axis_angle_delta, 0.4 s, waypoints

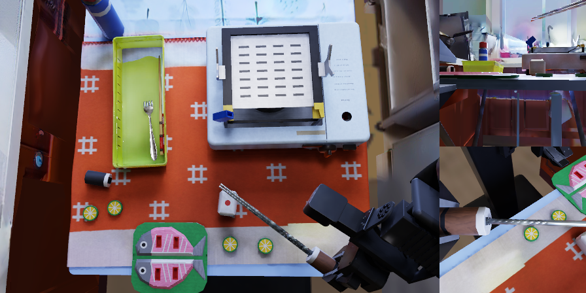R 140 -177 169, -32 23 -92, 75 -53 -40, 30. L 39 138 6, 100 0 0, 0 -1 -100, 25. Camera 230 11 843, 19 2 -98, 1 -100 -2

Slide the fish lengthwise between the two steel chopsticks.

right position: 0.0 0.0 0.0; rotation: -0.81 -0.38 0.45 0.1; gripper: 0.0
left position: 4.0 0.2 -0.1; rotation: -0.15 -0.99 0.01 0.2; gripper: 2.6
